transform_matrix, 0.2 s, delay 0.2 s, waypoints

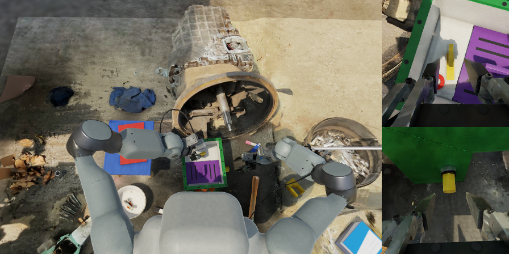R 399 -187 103, -6 67 -74, 100 9 0, 47. L 441 -7 182, 18 -40 -90, -92 -39 -1, 37. Camera 7 17 1583, 38 1 -93, 2 -100 -1
right matrix: -0.069 0.996 -0.064 0.399 0.739 0.094 0.667 -0.187 0.670 -0.001 -0.742 0.103; gripper: 0.047
left matrix: 0.345 -0.921 0.183 0.441 -0.830 -0.390 -0.398 -0.007 0.438 -0.015 -0.899 0.182; gripper: 0.037

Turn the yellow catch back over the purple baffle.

right matrix: -0.067 0.996 -0.064 0.399 0.739 0.093 0.667 -0.187 0.671 -0.003 -0.742 0.102
left matrix: 0.346 -0.920 0.182 0.443 -0.830 -0.391 -0.398 -0.011 0.438 -0.013 -0.899 0.168
